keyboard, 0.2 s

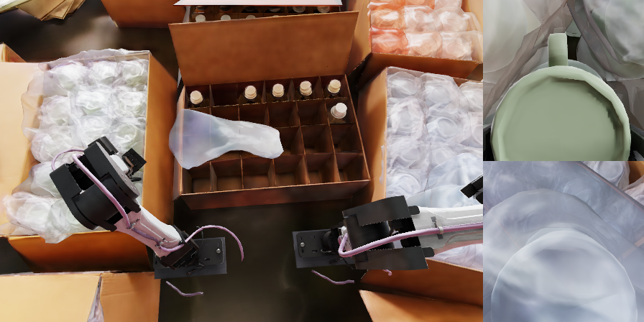R 521 551 104, 36 89 28, 62 0 -79, 82. L -416 857 279, -35 89 28, 65 1 76, 86. Camera 1099, -1 94 34, 100 1 0

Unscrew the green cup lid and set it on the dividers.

R> d9 f4 s19 e3 j1 x41 L> r1 x41
